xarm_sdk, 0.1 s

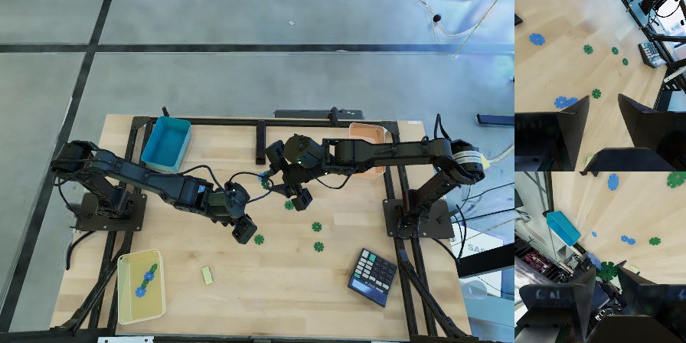R 29 -9 225, 1 71 -71, -71 -49 -50, 32. L -56 52 140, 0 -58 -82, -72 -57 40, 42. Camera -305 16 1027, 42 1 -91, 2 -100 0
right.set_servo_cartesian([29.1, -8.7, 225.4, -144.4, 29.9, -35.5])
right.set_gripper_position(336)
left.set_servo_cartesian([-56.4, 52.1, 140.1, 153.8, -24.4, -40.0])
left.set_gripper_position(448)

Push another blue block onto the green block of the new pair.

right.set_servo_cartesian([28.3, -8.6, 223.9, -144.5, 29.8, -35.4])
right.set_gripper_position(281)
left.set_servo_cartesian([-56.5, 52.1, 138.9, 153.8, -23.9, -39.6])
left.set_gripper_position(445)
